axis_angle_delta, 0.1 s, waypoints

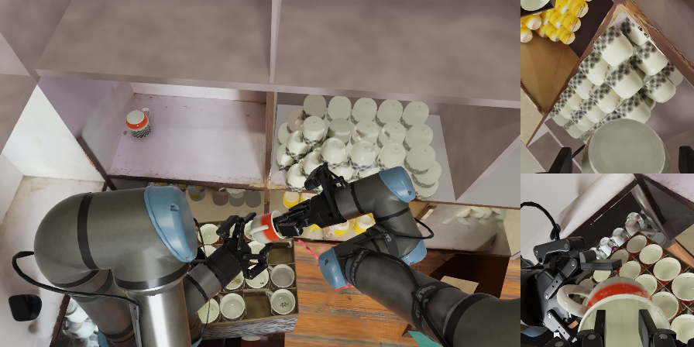R 446 -6 172, -4 83 -56, 76 -34 -55, 31. L 446 20 152, 73 -66 -18, 59 48 65, 88. Camera 79 26 1027, 51 0 -86, 0 -100 0

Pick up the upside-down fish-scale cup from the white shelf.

right position: -0.5 -1.3 0.6; rotation: 0.37 0.68 -0.63 0.2; gripper: 6.0
left position: -1.6 2.1 0.3; rotation: -0.34 0.14 -0.93 0.5; gripper: 8.7
